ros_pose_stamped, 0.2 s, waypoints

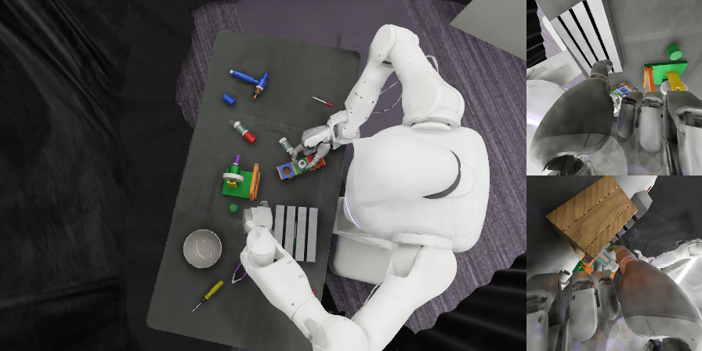R 298 -99 45, 26 83 -50, -96 29 0, 27, tips -50 -71 198, -49 -107 196, -28 -72 101, -7 -73 95, 13 -82 86. L 405 140 169, 1 1 -100, 48 -88 0, 67, tips -56 53 199, -54 133 198, -26 75 101, -7 77 96, 12 80 85. Camera 393 244 1402, 3 -20 -98, -99 -14 0
right_pose: {position: {x: 0.2977, y: -0.0992, z: 0.0446}, orientation: {x: -0.515, y: 0.696, z: 0.296, w: 0.404}}
right_gripper: {position: 0.0271}
right_thumb: {thumb_x: -0.0502, thumb_y: -0.0711, thumb_z: 0.1980}
right_index: {index_x: -0.0489, index_y: -0.1074, index_z: 0.1961}
right_middle: {middle_x: -0.0280, middle_y: -0.0720, middle_z: 0.1012}
right_ring: {ring_x: -0.0072, ring_y: -0.0729, ring_z: 0.0950}
right_little: {little_x: 0.0134, little_y: -0.0815, little_z: 0.0863}
left_pose: {position: {x: 0.4053, y: 0.1399, z: 0.1690}, orientation: {x: -0.969, y: -0.246, z: -0.005, w: 0.002}}
left_gripper: {position: 0.0673}
left_thumb: {thumb_x: -0.0560, thumb_y: 0.0531, thumb_z: 0.1986}
left_index: {index_x: -0.0544, index_y: 0.1330, index_z: 0.1984}
left_middle: {middle_x: -0.0258, middle_y: 0.0751, middle_z: 0.1011}
left_ring: {ring_x: -0.0068, ring_y: 0.0774, ring_z: 0.0962}
left_little: {little_x: 0.0125, little_y: 0.0801, little_z: 0.0854}

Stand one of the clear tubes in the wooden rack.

right_pose: {position: {x: 0.2976, y: -0.0990, z: 0.0447}, orientation: {x: -0.515, y: 0.695, z: 0.296, w: 0.404}}
right_gripper: {position: 0.0381}
right_thumb: {thumb_x: -0.0521, thumb_y: -0.0672, thumb_z: 0.1991}
right_index: {index_x: -0.0501, index_y: -0.1106, index_z: 0.1970}
left_pose: {position: {x: 0.4052, y: 0.1400, z: 0.1690}, orientation: {x: -0.969, y: -0.246, z: -0.005, w: 0.002}}
left_gripper: {position: 0.0701}
left_thumb: {thumb_x: -0.0560, thumb_y: 0.0533, thumb_z: 0.1986}
left_index: {index_x: -0.0543, index_y: 0.1326, index_z: 0.1984}
